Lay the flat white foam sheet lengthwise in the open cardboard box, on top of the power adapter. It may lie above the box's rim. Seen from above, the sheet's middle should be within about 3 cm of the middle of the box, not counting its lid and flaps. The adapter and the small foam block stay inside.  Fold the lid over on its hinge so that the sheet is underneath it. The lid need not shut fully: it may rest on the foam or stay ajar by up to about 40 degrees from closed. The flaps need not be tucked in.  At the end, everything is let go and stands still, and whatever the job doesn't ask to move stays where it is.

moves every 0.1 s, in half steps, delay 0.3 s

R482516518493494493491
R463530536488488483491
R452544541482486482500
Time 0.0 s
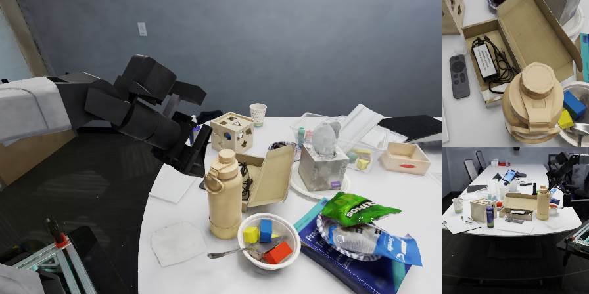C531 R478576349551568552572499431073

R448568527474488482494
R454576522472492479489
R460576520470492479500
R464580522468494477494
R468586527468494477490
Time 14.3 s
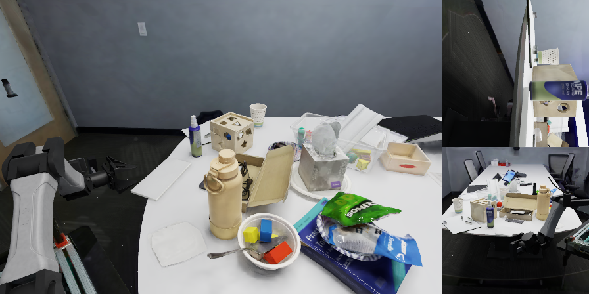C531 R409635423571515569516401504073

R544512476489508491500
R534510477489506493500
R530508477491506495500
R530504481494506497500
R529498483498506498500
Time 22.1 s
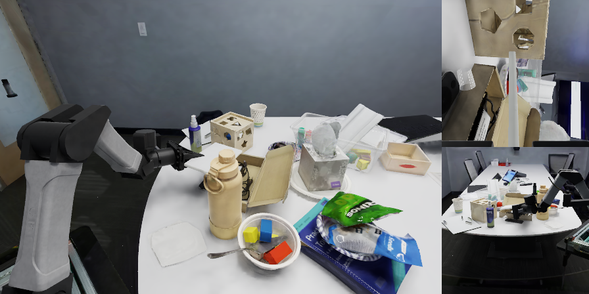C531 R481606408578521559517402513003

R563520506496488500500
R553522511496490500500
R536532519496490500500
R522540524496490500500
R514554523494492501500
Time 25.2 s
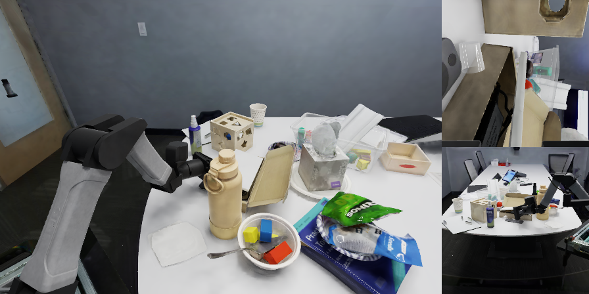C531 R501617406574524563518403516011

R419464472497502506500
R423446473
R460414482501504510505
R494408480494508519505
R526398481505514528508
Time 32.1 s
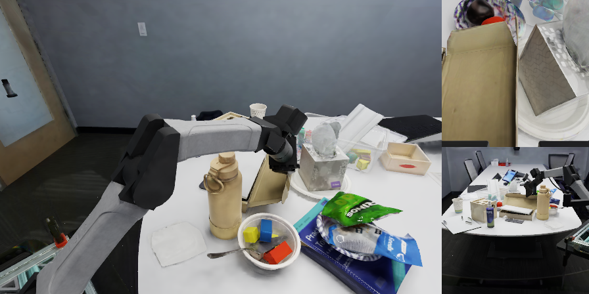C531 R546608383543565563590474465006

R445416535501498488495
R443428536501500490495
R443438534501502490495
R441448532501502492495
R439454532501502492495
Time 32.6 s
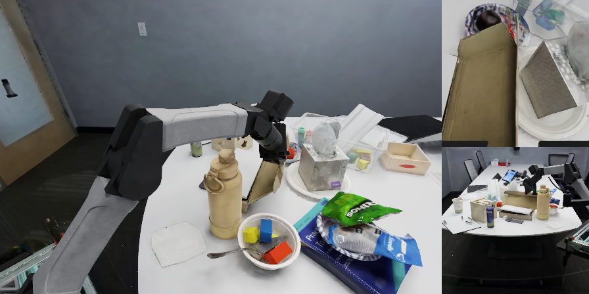C531 R539599387545566560589469467006

R437462532501502490495
R433466534501502490495
R431474535501502492495
R431482533503502492495
R433492531503502492495
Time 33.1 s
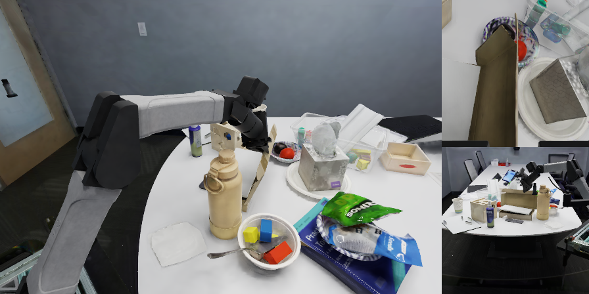C531 R528593392549565559587463468006

R432500529503504492495
R432510523501504494495
R431518517501504494495
R433528510499504494495
R432536502497506494495
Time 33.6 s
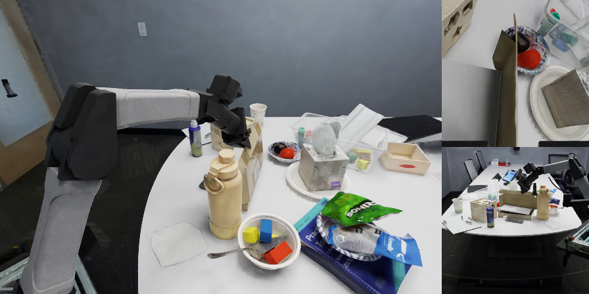C531 R516592397552563558585458469006

R442542500497508494495
R457540496495510494495
R471532495497512494495
R487518491497512494495
R493516491497512494495
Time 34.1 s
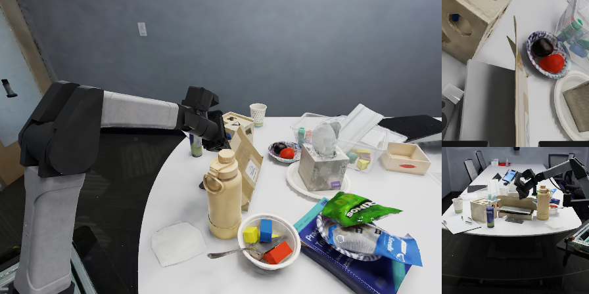C531 R501598402553560560584454471006

R493518493497510494495
R493524493498510496495
R493524493498510496495
R493526495498508498495
R491528495498508498495
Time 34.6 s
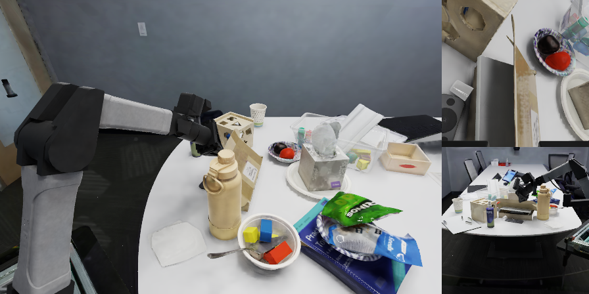C531 R497603403556559558582451470006

R492532497498508498495
R492532497498508500495
R492530497498506500495
R494530497496506502495
R494530497496506502495
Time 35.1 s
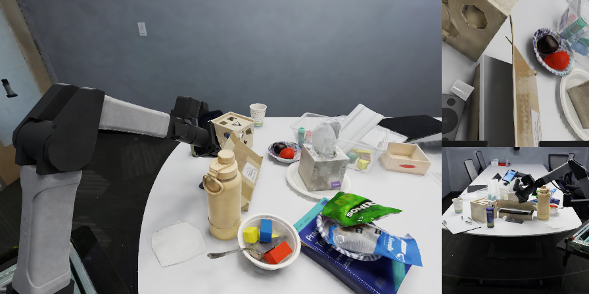C531 R496604403559557557580449469006

R494528497496506502495
R494528497496506502495
R494528497496506502495
R496528496496504504495
R498524496
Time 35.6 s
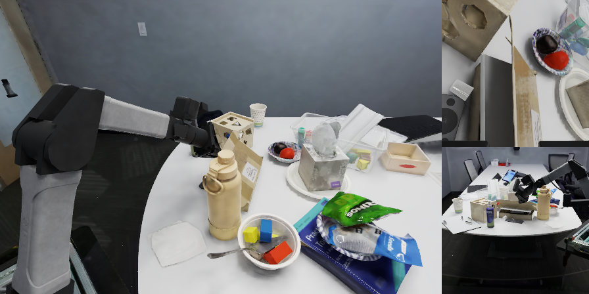C531 R495605403560557557579448469006

R500520496
R502514496
R501510494
R502506496
R500504496
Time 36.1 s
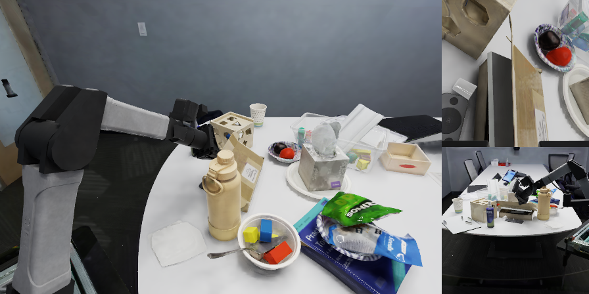C531 R495607404560557556579449467006

hold
R500500498500498498514
R500498500500498498512
R496492500500498498528
R497476508502500498513
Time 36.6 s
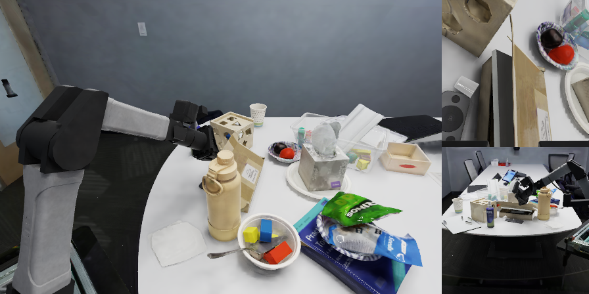C531 R494608403560558555580449467006

R473436515504500498516
R452394525506500495505
R437350518515498493514
R460344528527498489509
R482360526531500491505
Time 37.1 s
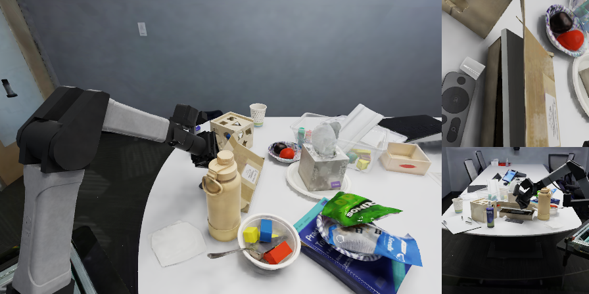C531 R491613399558565549581449472039

R478360500527502491500
R459358470522504494509
R466364477524502494509
R453356468526502494505
R468398477520502496500
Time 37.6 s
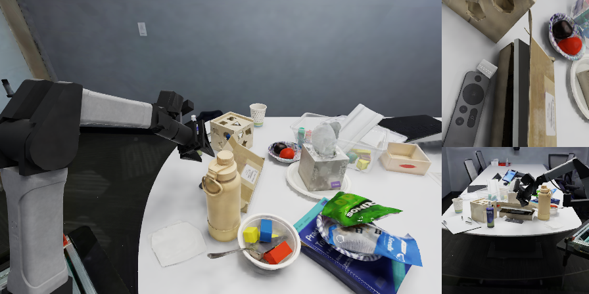C531 R483603399557565549581448474051

R479430486516502496500
R492448499516502496500
R494458499514500499500
R492456501514500499500
R492454503514500499500
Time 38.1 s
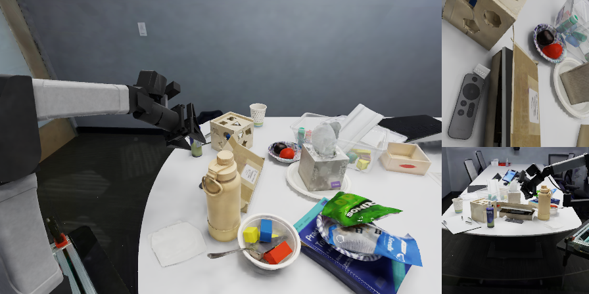C531 R477587393559562552580447471060

R494456503514500497500
R496466504510498497500
R498480504506498499500
R501494506
R501498506
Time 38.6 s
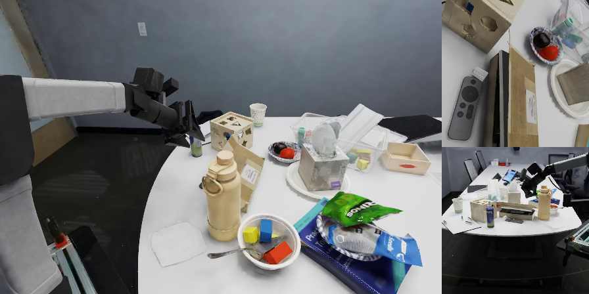C531 R476583393560559553579448469060

R501498506
R501498506
R501498506
R500498504
R500498504
hold
R502498502
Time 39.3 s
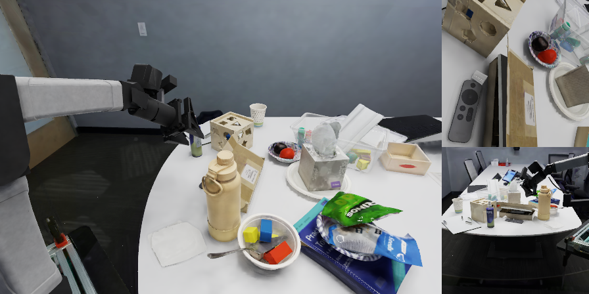C531 R476582393560559555580448468060

hold
hold
hold
hold
hold
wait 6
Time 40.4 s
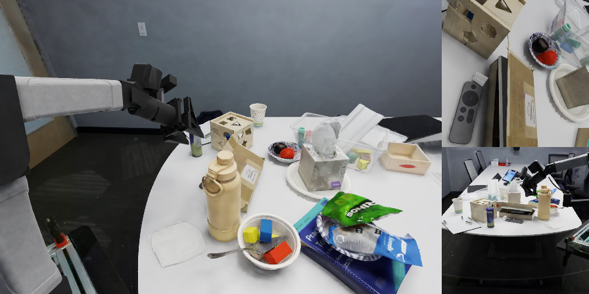C531 R476581393560558555580449468060

hold
hold
hold
hold
hold
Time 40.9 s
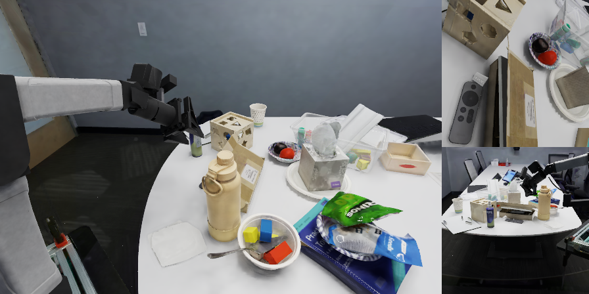C531 R476581393560558555580449468060

hold
hold
hold
hold
hold
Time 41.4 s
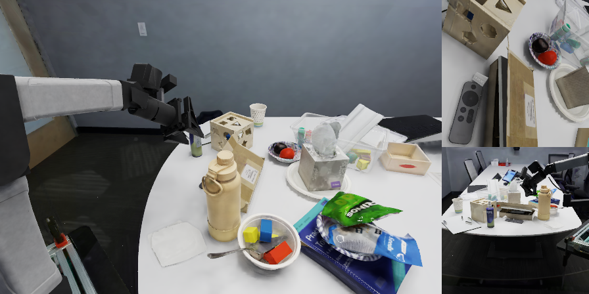C531 R476581393560558555580449468060

done
